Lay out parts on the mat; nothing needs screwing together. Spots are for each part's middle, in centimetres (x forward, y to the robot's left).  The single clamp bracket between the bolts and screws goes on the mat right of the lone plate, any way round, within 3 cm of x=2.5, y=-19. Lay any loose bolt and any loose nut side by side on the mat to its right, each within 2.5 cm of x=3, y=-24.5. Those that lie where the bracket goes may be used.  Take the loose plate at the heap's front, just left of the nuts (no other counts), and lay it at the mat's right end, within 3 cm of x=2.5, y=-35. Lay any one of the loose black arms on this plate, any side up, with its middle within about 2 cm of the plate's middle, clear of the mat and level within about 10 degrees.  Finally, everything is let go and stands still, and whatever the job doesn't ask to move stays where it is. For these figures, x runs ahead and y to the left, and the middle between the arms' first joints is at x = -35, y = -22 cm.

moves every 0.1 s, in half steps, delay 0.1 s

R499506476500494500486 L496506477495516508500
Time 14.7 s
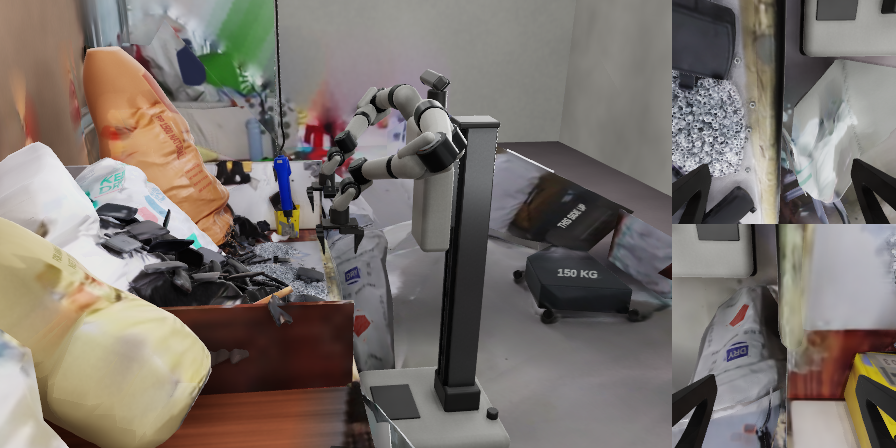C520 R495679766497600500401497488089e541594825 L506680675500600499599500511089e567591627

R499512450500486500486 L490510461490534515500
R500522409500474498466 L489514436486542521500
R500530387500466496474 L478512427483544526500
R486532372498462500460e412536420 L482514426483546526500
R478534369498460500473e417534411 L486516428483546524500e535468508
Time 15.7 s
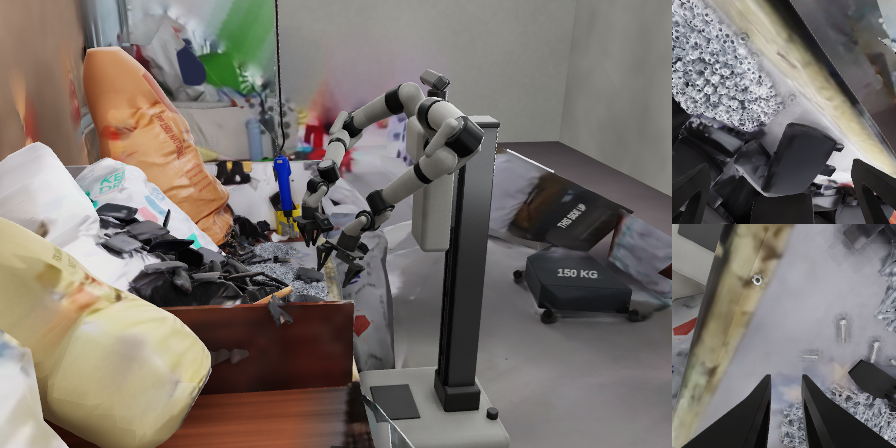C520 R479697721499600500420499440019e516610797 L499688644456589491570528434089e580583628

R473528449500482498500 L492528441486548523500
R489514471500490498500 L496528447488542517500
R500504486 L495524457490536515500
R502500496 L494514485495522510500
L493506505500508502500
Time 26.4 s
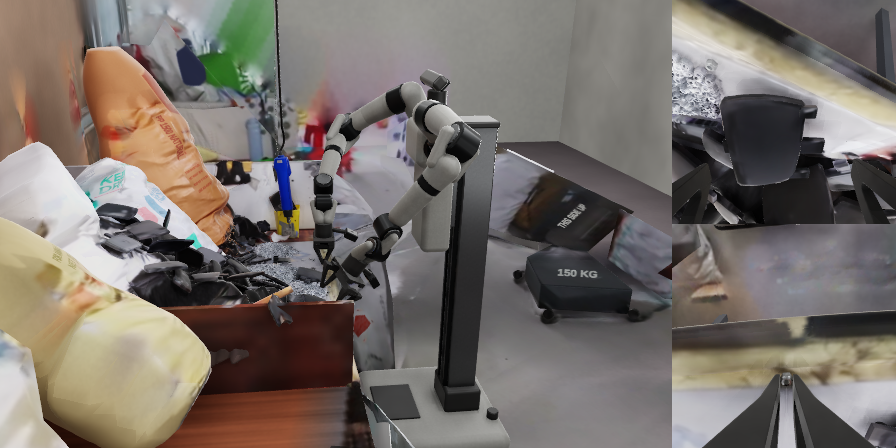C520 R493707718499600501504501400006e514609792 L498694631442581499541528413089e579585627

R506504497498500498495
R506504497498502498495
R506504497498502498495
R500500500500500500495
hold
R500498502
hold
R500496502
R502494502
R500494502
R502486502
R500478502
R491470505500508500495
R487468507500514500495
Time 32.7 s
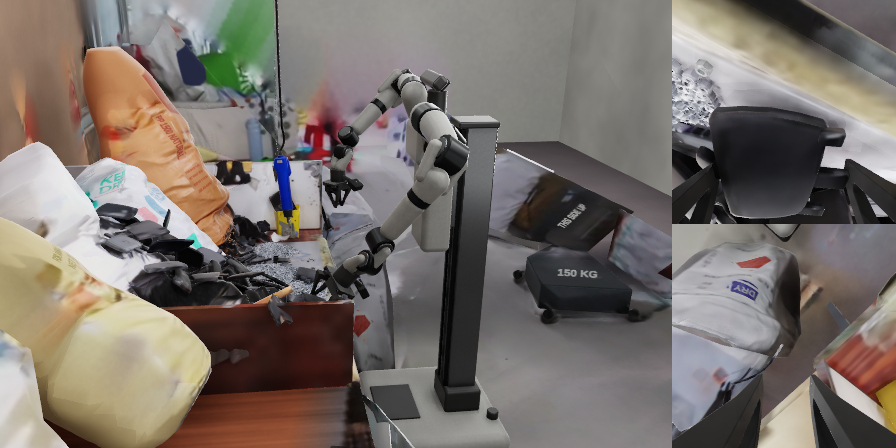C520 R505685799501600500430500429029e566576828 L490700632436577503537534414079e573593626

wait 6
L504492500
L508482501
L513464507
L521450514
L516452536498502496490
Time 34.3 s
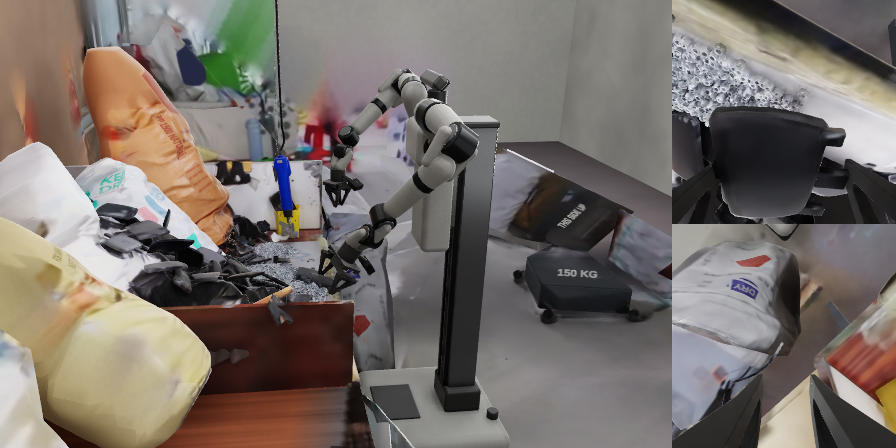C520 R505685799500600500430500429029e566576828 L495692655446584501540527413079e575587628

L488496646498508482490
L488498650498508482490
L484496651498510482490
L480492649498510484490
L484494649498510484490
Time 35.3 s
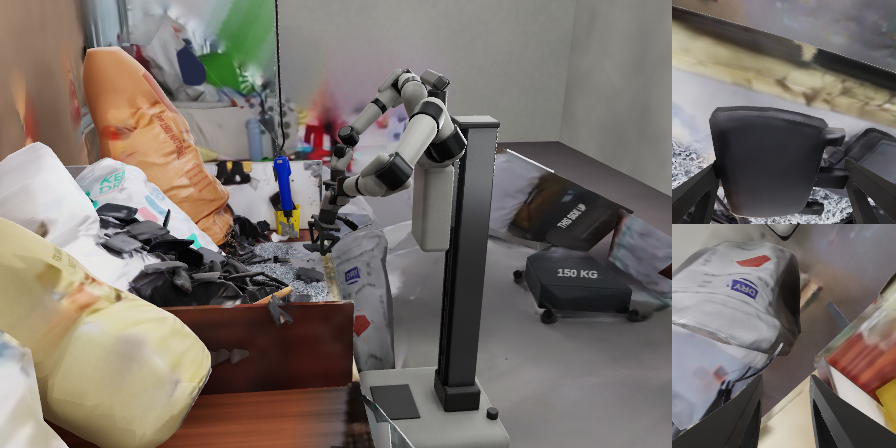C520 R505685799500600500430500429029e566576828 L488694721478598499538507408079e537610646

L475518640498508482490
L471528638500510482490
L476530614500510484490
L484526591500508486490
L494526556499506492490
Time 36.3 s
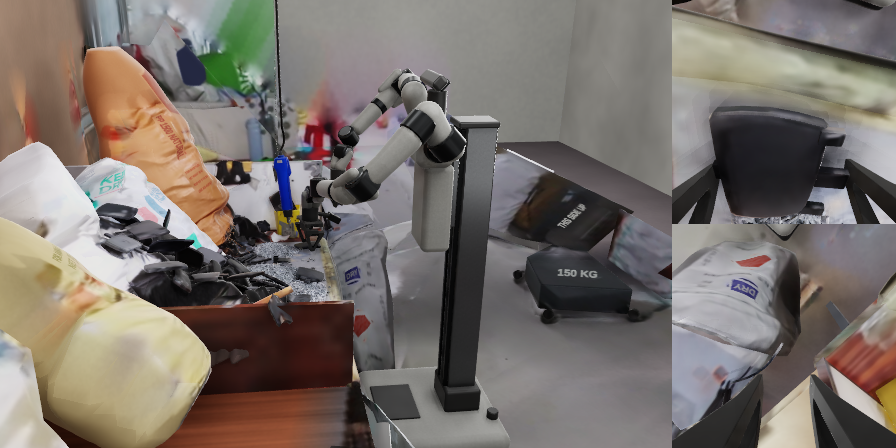C520 R505685799500600500430500429029e566576828 L479705751494600496536499407079e522626675

L503502506502504502514
L503500506502504502511e496490504
L503500506500504500510e496490504
L502500504
hold
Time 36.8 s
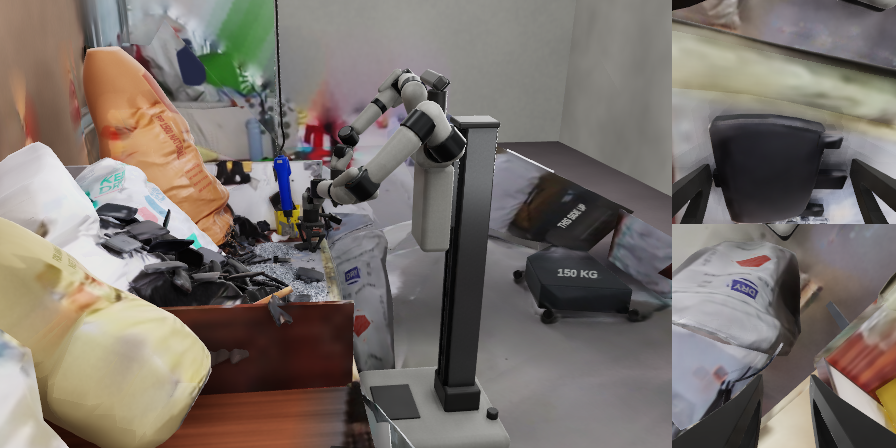C520 R505685799500600500430500429029e566576828 L480706752494600497536499407088e522626676

hold
hold
hold
hold
hold
hold
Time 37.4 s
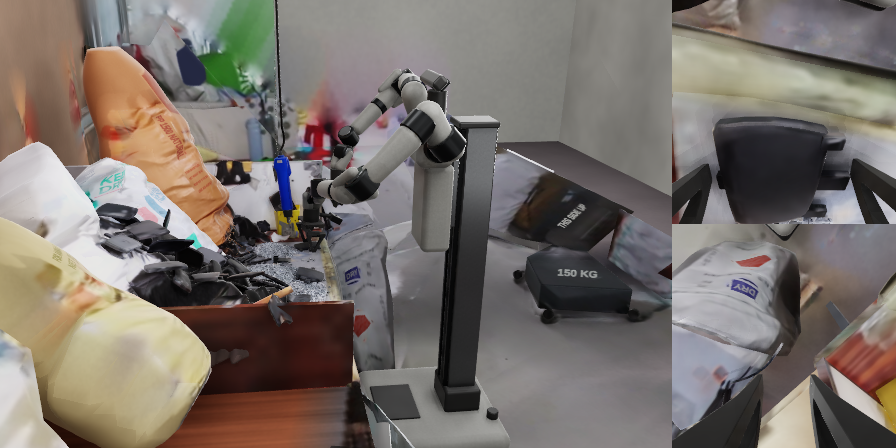C520 R505685799500600500430500429029e566576828 L480706752494600497535499406088e522625676

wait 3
L500486500
L500472500
L503462494
L504464482500500500500
L513472453502504500476
L522476430504506502477
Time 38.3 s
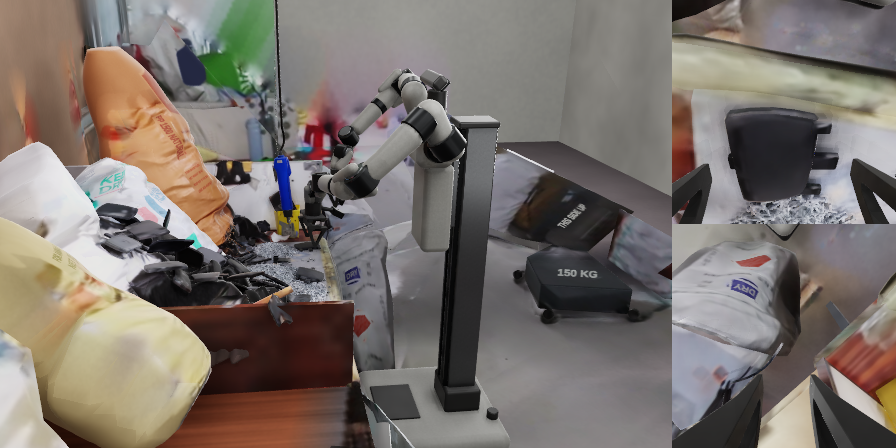C520 R505685799500600500430500429029e566576828 L483699751494600499531501405079e523621670

L524480404504510502460
L526484390504512500468
L498486385506512501479
L472488386506512501500
L440492399506512501500
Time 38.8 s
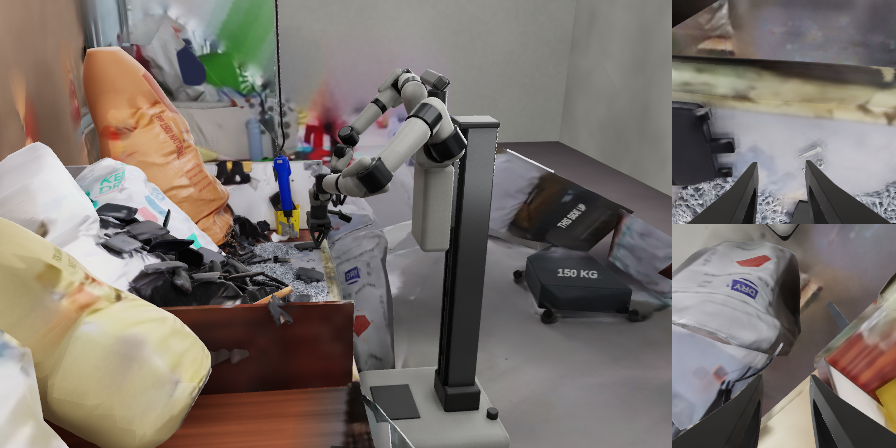C520 R505685799500600500430500429029e566576828 L486696727494600505518506402030e529613654

L421494411506512503500
L411502448508512503500
L412508478508512503500
L407510522508514503500
L414516551510516501500
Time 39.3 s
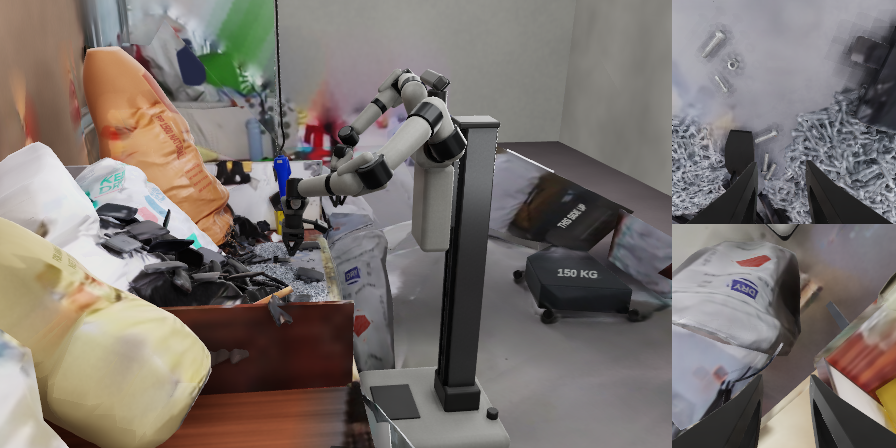C520 R505685799500600500430500429029e566576828 L463696713492599509507509401030e527612656

L436518553508512499500
L459512544508508499500
L485506529506504499500
L497504514
L502504504
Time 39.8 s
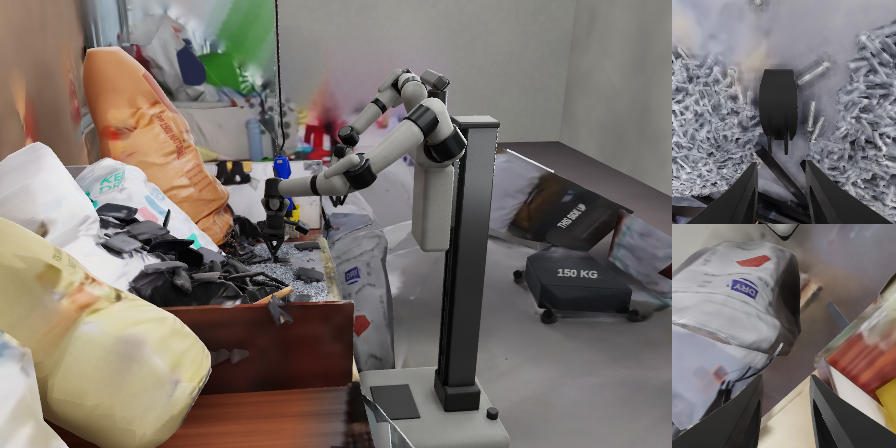C520 R505685799500600500430500429029e566576828 L453698720492599513500513401030e520616671

hold
hold
hold
hold
hold
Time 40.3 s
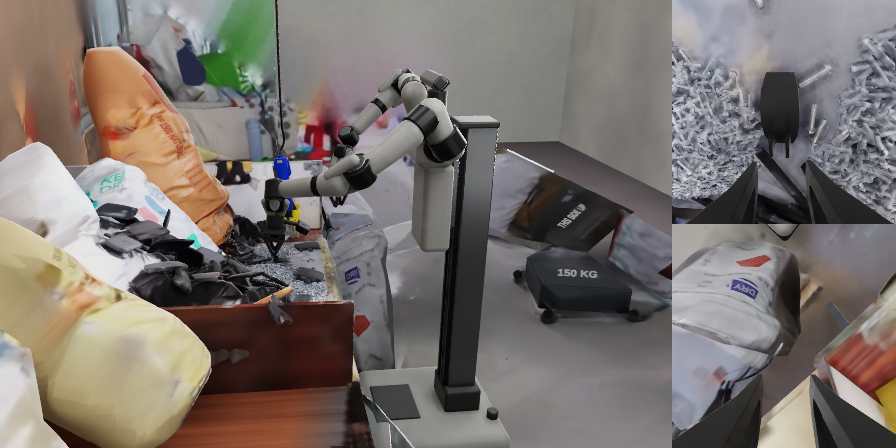C520 R505685799500600500430500429029e566576828 L453698720493599514501514401030e520617671

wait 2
L500514504504502504500
L501530508507502507500
L505530509506502503500
L502520498
L496508496
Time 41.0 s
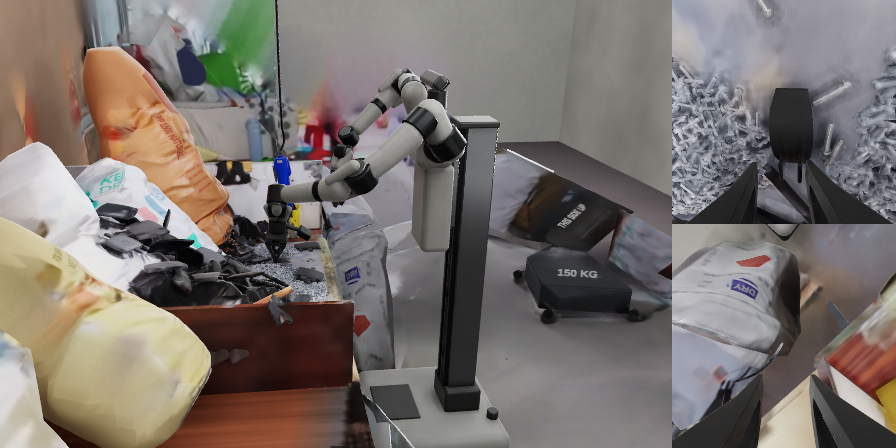C520 R505685799500600500430500429029e566576828 L454703721491598517499517401030e520619670

L498504500
L500504502500498502486
L500502502500498502486
L500500502500500500492
L500502496
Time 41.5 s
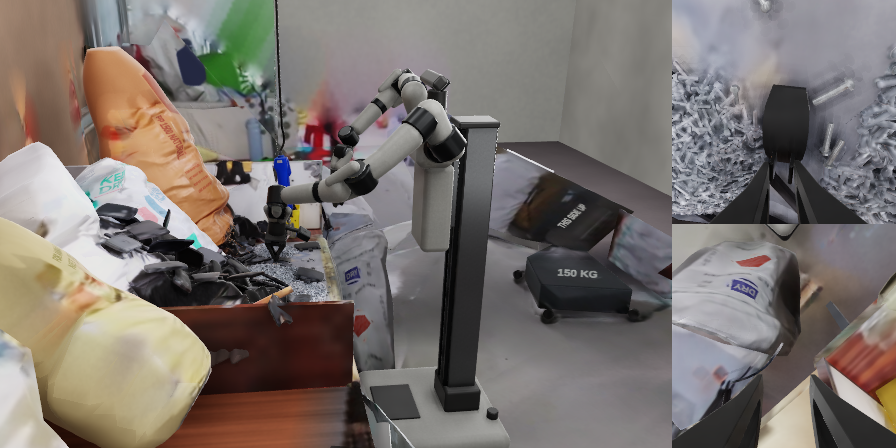C520 R505685799500600500430500429029e566576828 L453703722490598518499518402015e520620670

L500502496
hold
L500500500500500502495
L500500500500500500495
hold
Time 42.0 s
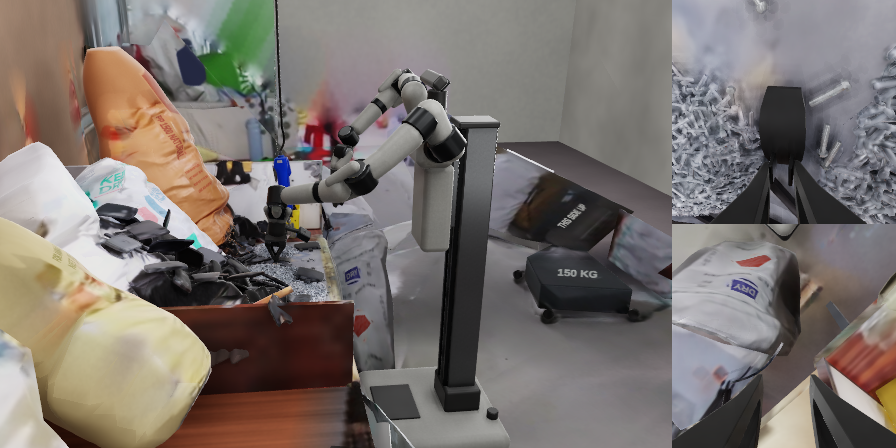C520 R505685799500600500430500429029e566576828 L454704722490598518499518402014e520620670

hold
L498500496
L498500498500500500507
hold
hold
hold
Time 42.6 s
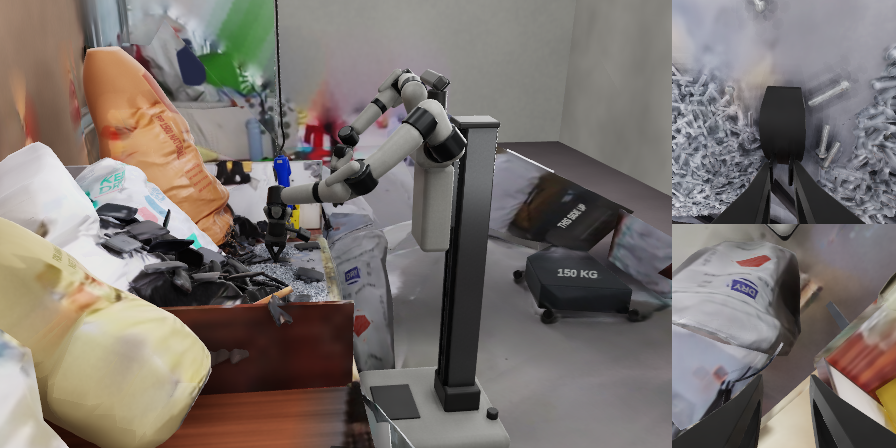C520 R505685799500600500430500429029e566576828 L453704722490598518499518402014e521620670

hold
L500490498500500500490
L500478498
L504466496500500502495
L507458489498502502494
L527468471498502502494
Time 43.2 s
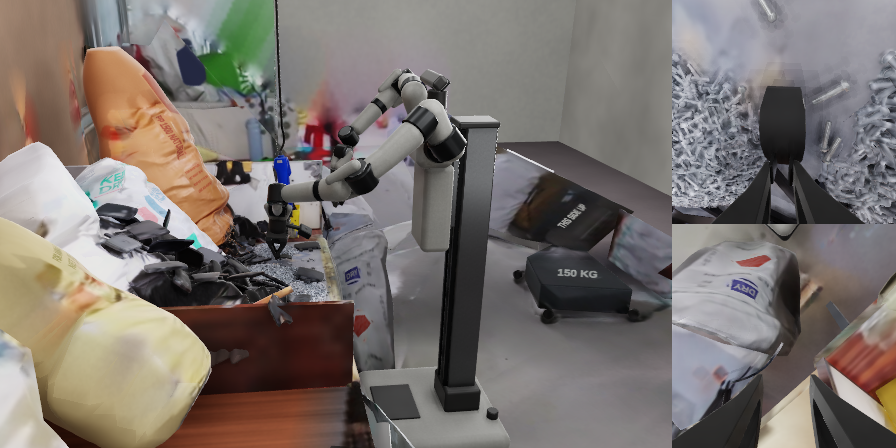C520 R505685799500600500430500429029e566576828 L455699722491598520499520402014e523618665

L543480452
L574498448
L589508453
L586510469
L571512473
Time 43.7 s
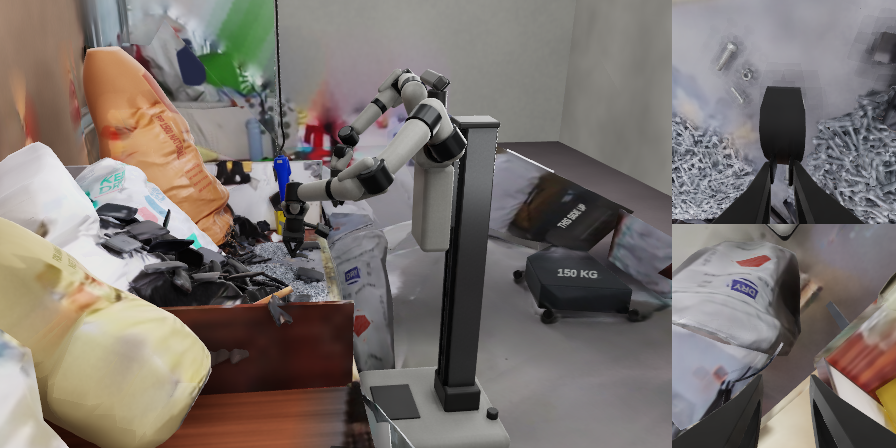C520 R505685799500600500430500429029e566576828 L472698714491598519498519402014e530614651

L542518482
L525528493
L508522499
L510518505
L506512505
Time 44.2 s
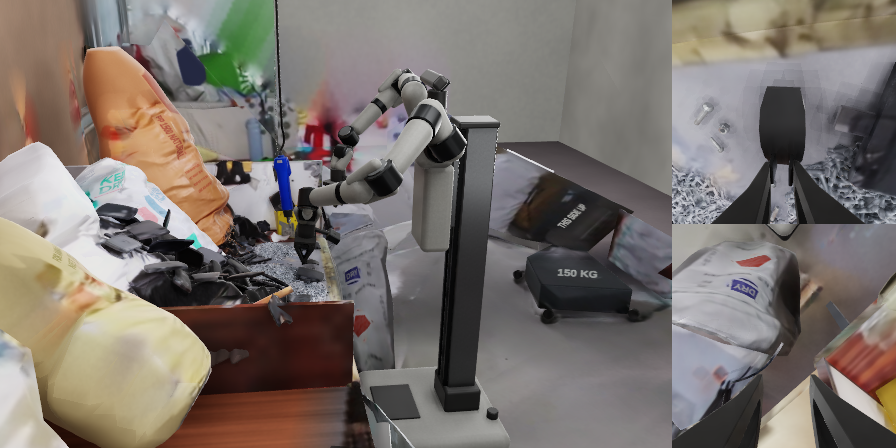C520 R505685799500600500430500429029e566576828 L477702711490598517499517401014e534613646

L504508504
L505504507500500500514
L505504509502500500513
L505502509502500498510
L505502507
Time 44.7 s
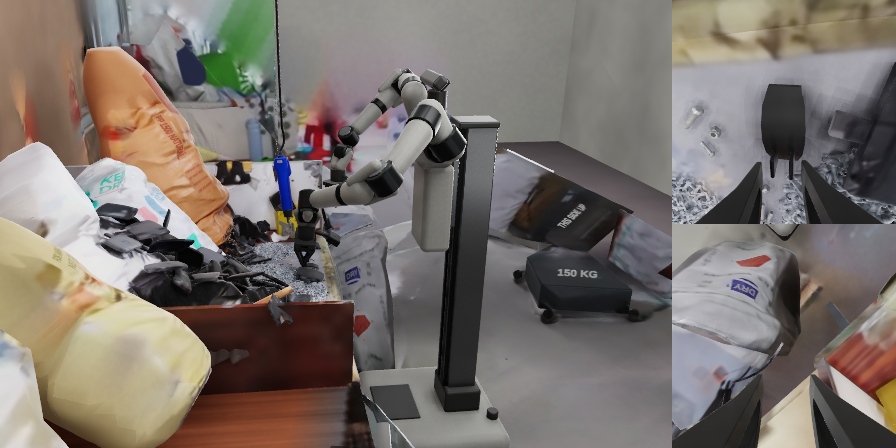C520 R505685799500600500430500429029e566576828 L477703710490598517499517401025e535614646

L503500506
L504500504
L504500504
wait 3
L502486502
L500472500
L490464495498494500500
L476460481496484502500
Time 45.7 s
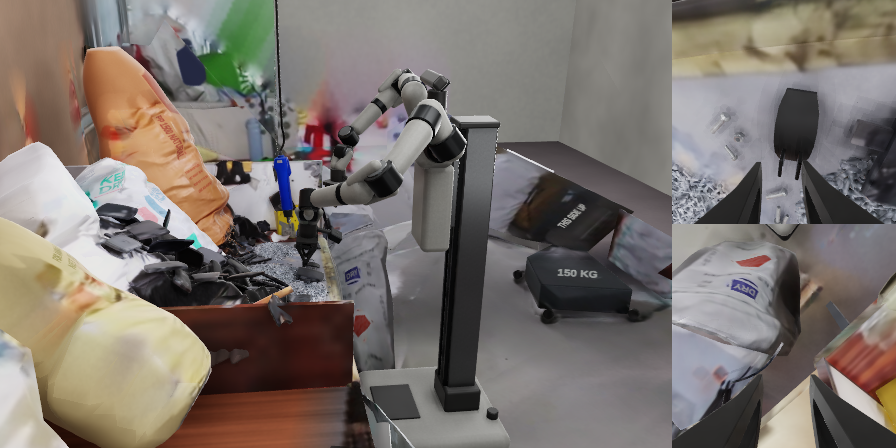C520 R505685799500600500430500429029e566576828 L479699713492598520502520402025e535613646

L453468471496464502490
L433472467496448500490
L426478462496442498494
L428484460496440498500
L431488468498442496500
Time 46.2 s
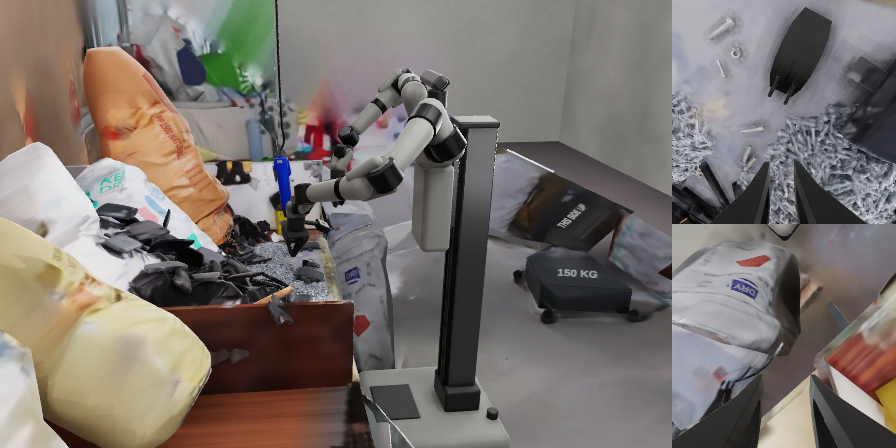C520 R505685799500600500430500429029e566576828 L465694707487598514541518411015e534612646

L432490475500444496500
L435500473499442494500
L438506473499442494500
L438508475501442494500
L440508477501444494500
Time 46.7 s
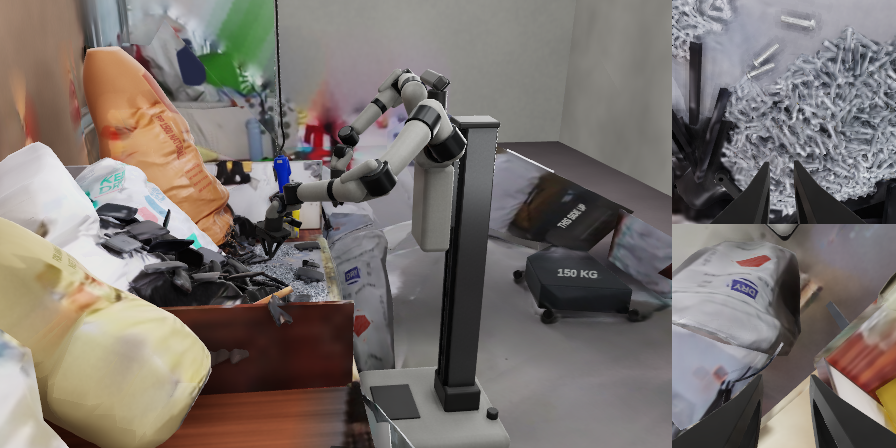C520 R505685799500600500430500429029e566576828 L448694700484599507580517442015e530615652

L438510477501442494500
L438508481503442494500
L447508486503450494500
L455506489501456494500
L476504495500476496500
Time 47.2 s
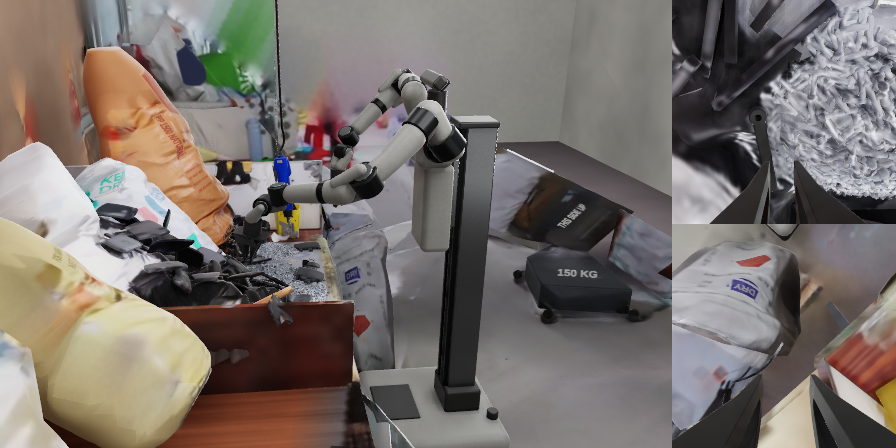C520 R505685799500600500430500429029e566576828 L433696694486599501598514485015e524620662

L494500501500494498500
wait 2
L500498496
L502498496
L502498496
hold
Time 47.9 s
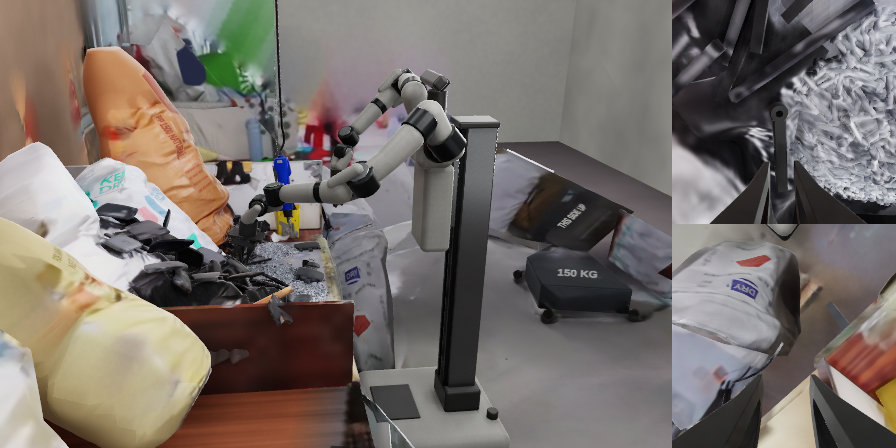C520 R505685799500600500430500429029e566576828 L432696695486599501598514488015e522620666

hold
hold
L496506498500496502500
L492514495502494502500
L494518495
L496516498
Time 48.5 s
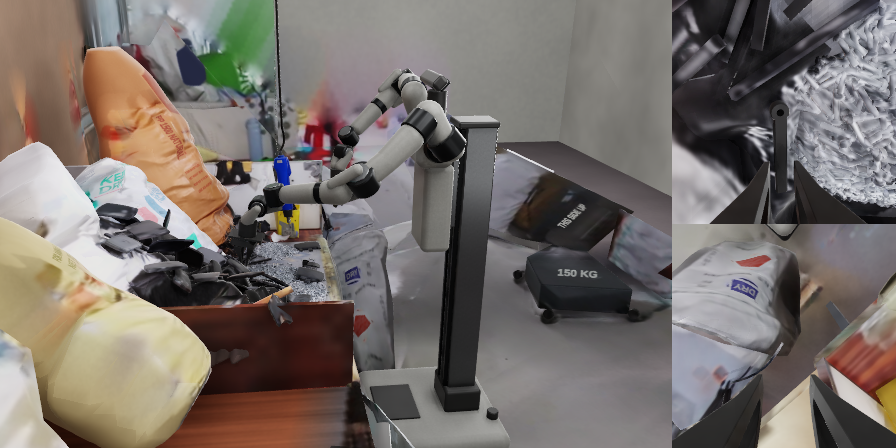C520 R505685799500600500430500429029e566576828 L432698694487599501599513491015e522621667

L496510502
L494506501
L496506502
L498508502
L496508502
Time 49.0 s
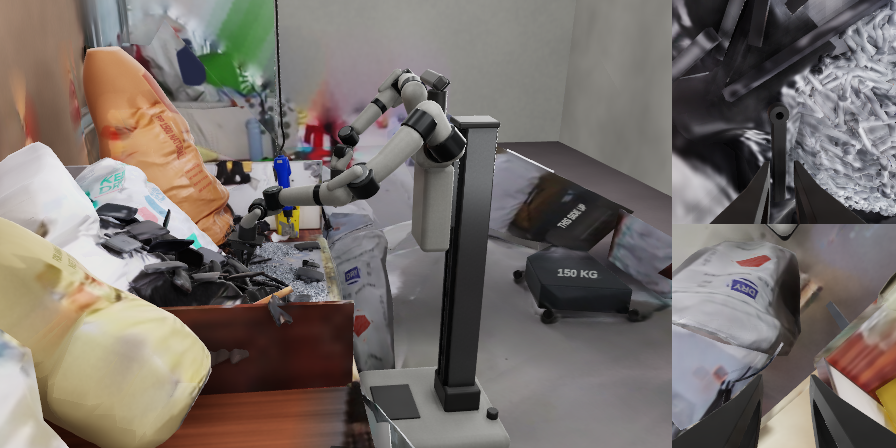C520 R505685799500600500430500429029e566576828 L432699694487599500599513491015e522622668

L498510502
L500508502500500502484
L500508500500500502484
L498506500500500502495
L500504500500500502494
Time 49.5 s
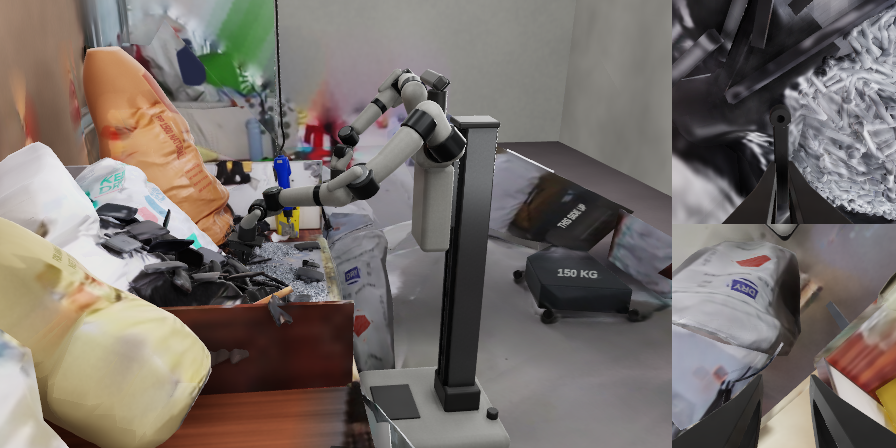C520 R505685799500600500430500429029e566576828 L432700694486599500599514491007e522622668

L500504500500500500494
L502504500500500500494
L502504498
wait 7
L502490502
L504476502
L512460503
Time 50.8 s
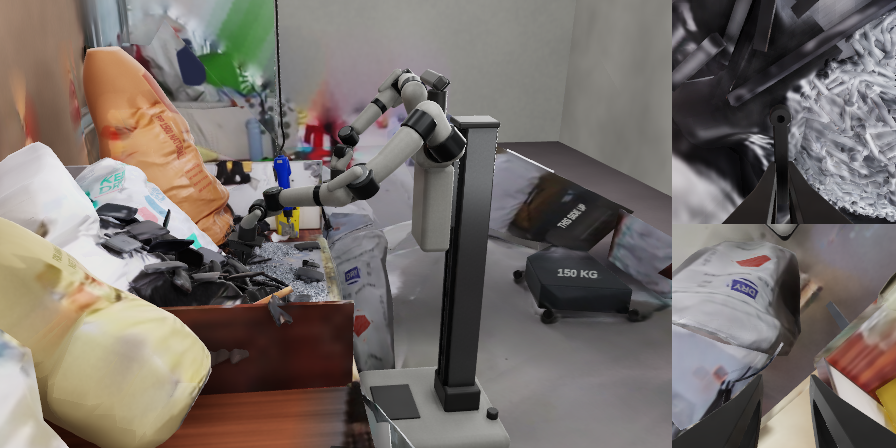C520 R505685799500600500430500429029e566576828 L433699696486599502598515490007e523621665

L515446496
L539450496498506500494
L562462501496512498494
L600480503494516495494
L617482498492516495494
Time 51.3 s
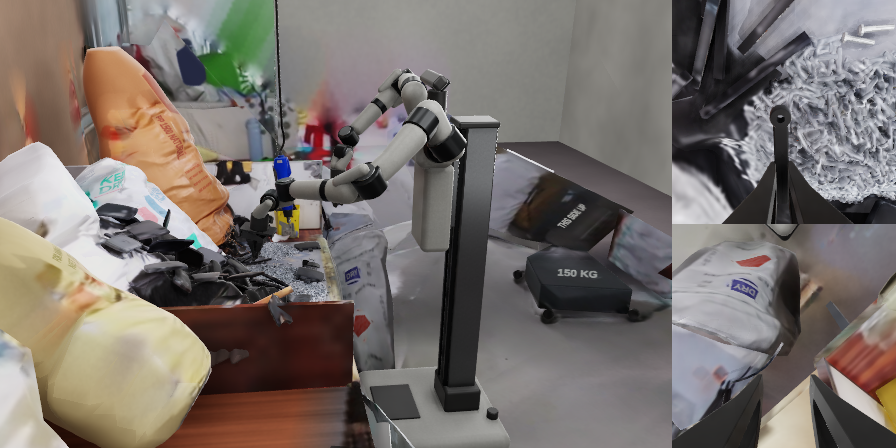C520 R505685799500600500430500429029e566576828 L451694699488599502597512480007e529617654

L620480509494518495494
L611476516494516497494
L600480545494518499494
L589484570494520499494
L566486596496522500494
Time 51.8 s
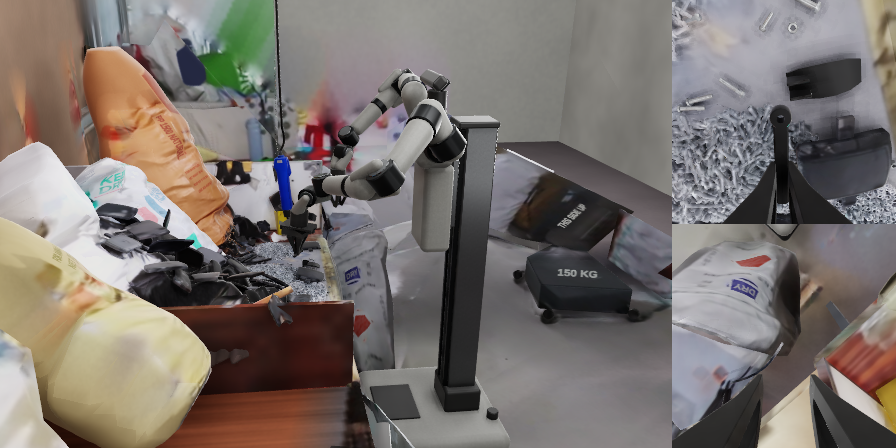C520 R505685799500600500430500429029e566576828 L477693707493600499594506466007e534613648

L554486616496522500494
L549490624496522498494
L555492629496524498494
L536492612496520498494
L520496595496518498494
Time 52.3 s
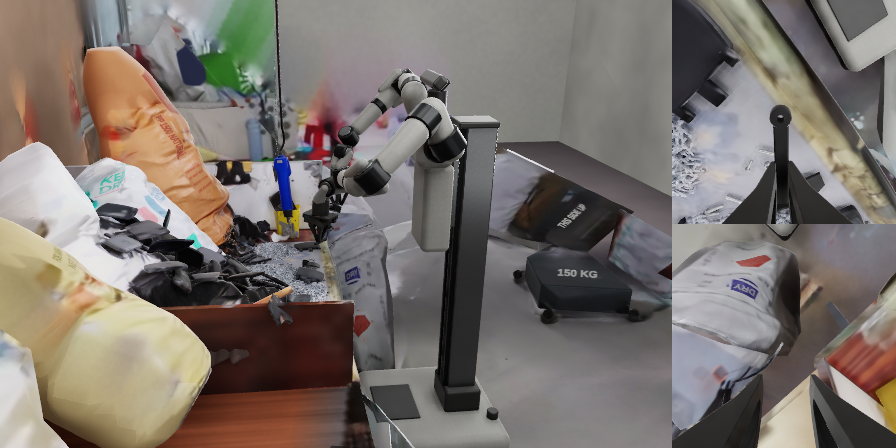C520 R505685799500600500430500429029e566576828 L492694736496600497585502448007e527616660

L478502572496516500494
L455510560496516498494
L437512544496514498494
L434512537498512498494
L459520522498508498494
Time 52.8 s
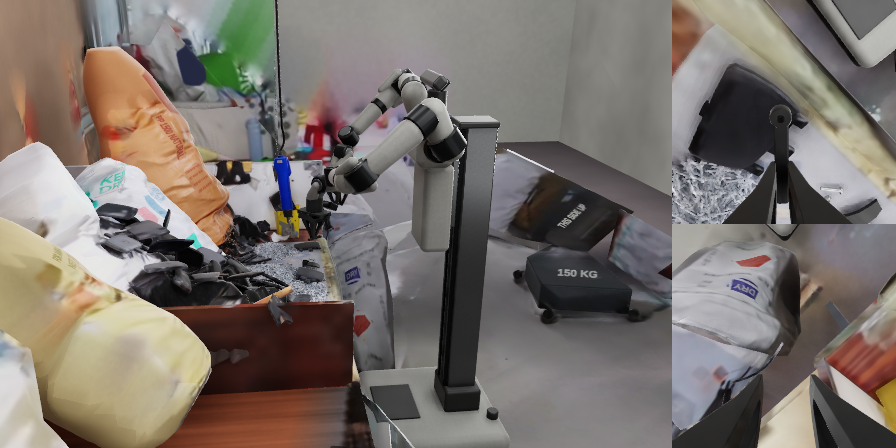C520 R505685799500600500430500429029e566576828 L481698749496600495578500438007e521619674

L481524512e495504526
L495516508e496500516
L497508506
L496500504
L496500504
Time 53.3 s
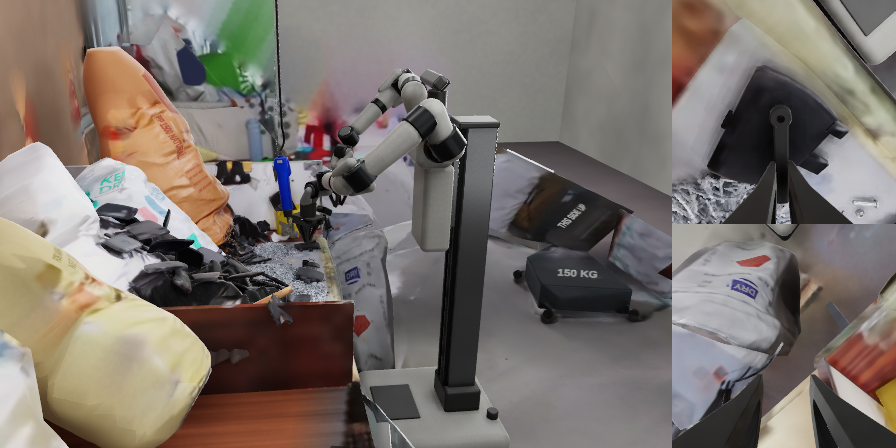C520 R505685799500600500430500429029e566576828 L479702750497600494578499438007e520621679

L496498504
L496496504
L496494504
L496496502
L496496502
L496496502
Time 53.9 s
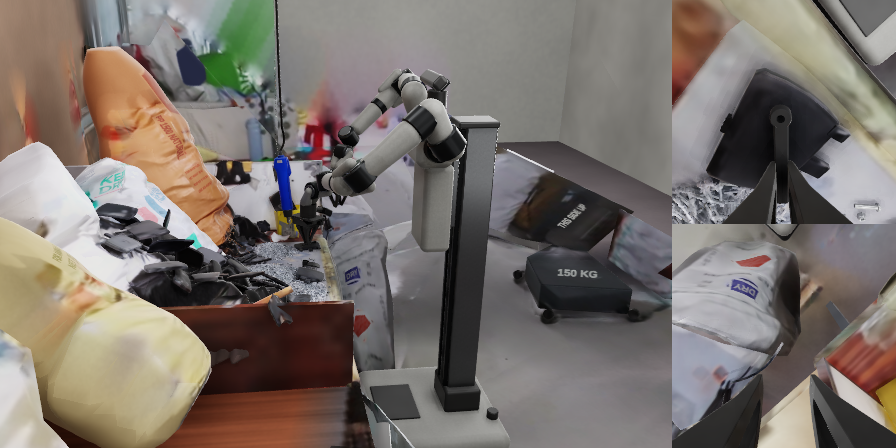C520 R505685799500600500430500429029e566576828 L479702750497600494578499437007e520621679

L498496502
L498496502
hold
L498498500500500500514
L498498500500500500514
L500500500500500500511
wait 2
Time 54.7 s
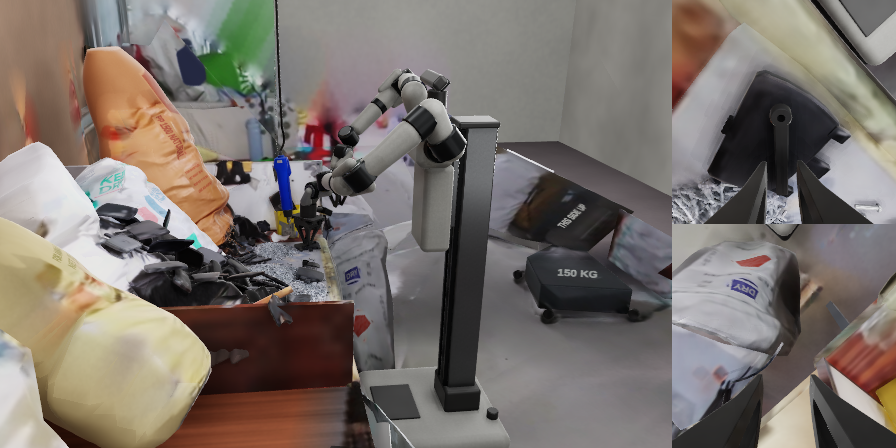C520 R505685799500600500430500429029e566576828 L479702750497600494578499437019e520620679

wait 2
L500490500
L500480500
L502464498
L504452498
L519448494498496500511
L535446494498496500511
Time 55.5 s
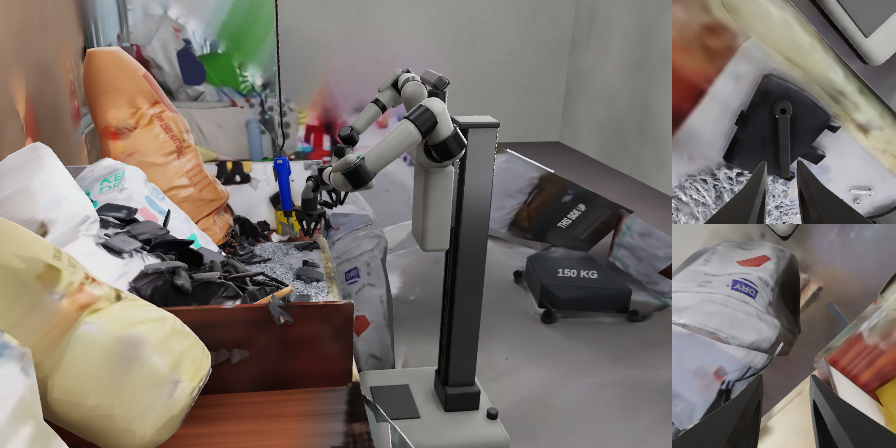C520 R505685799500600500430500429029e566576828 L481693753496600496577501437025e520616677

L557450498498500498520
L569460497496500498515
L559474494496498498515e499466494
L541480494496498498508e498468498
L513488493
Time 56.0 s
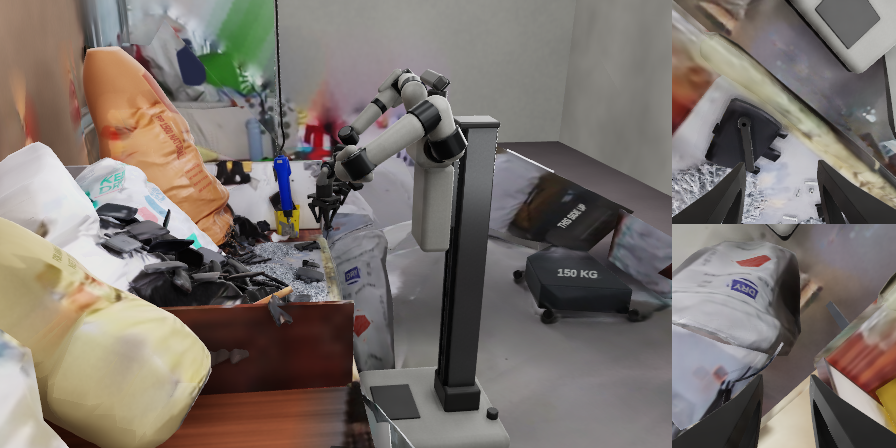C520 R505685799500600500430500429029e566576828 L494685753498600495577499437048e520611675

L505496494
L503502492
L503502494
L503500494
L501500494
L500500496
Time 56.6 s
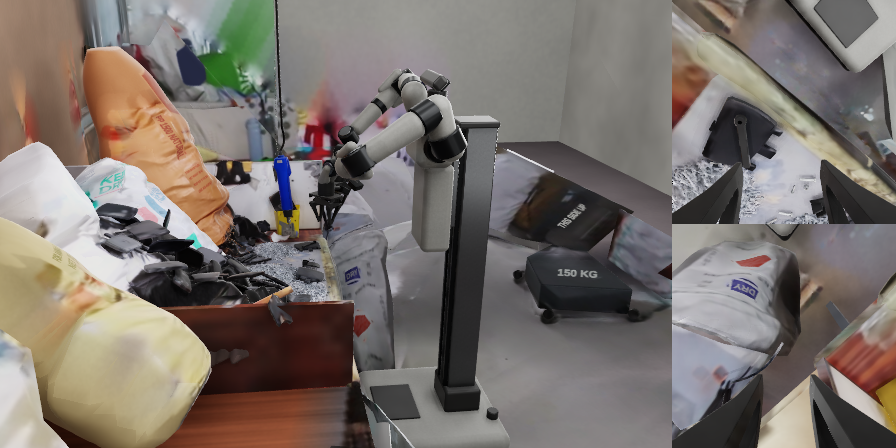C520 R505685799500600500430500429029e566576828 L494684753497600495578499437049e519609675

hold
hold
hold
hold
hold
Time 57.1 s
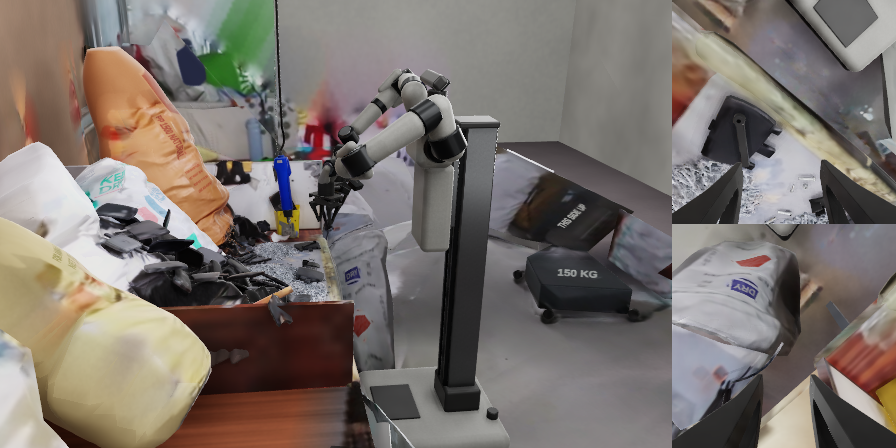C520 R505685799500600500430500429029e566576828 L494684753497600495578499437049e520609675

hold
hold
hold
hold
hold
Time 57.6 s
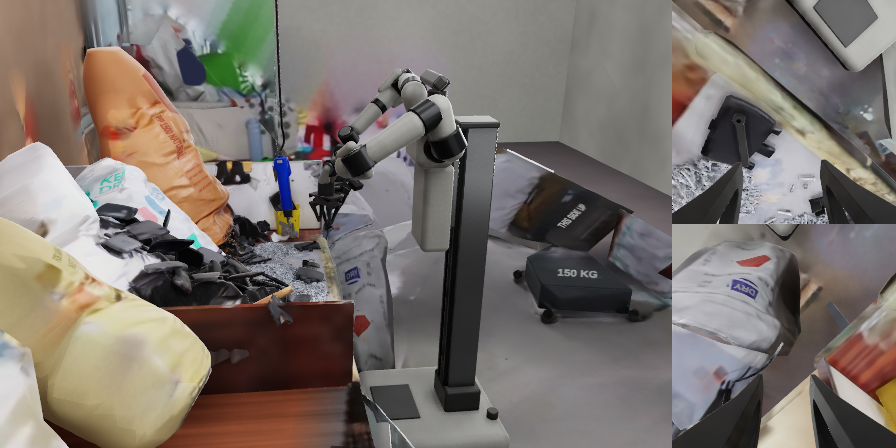C520 R505685799500600500430500429029e566576828 L494684753497600495578499437049e520609675

hold
hold
hold
hold
hold
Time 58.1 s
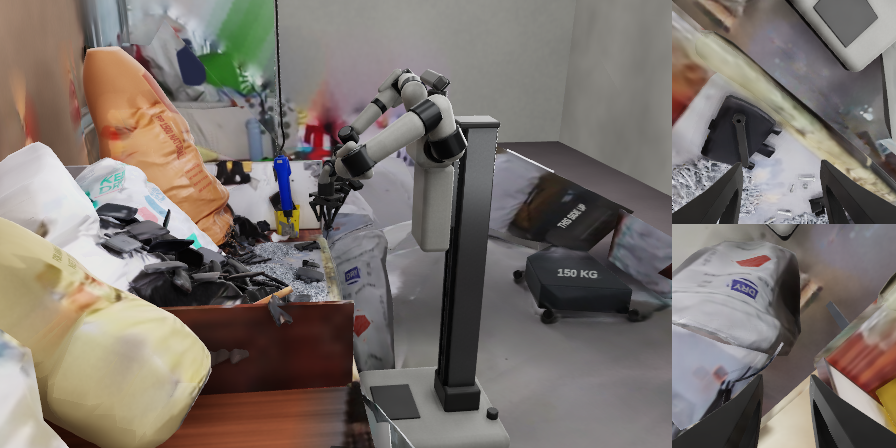C520 R505685799500600500430500429029e566576828 L494684753497600495578499437049e520609675

done
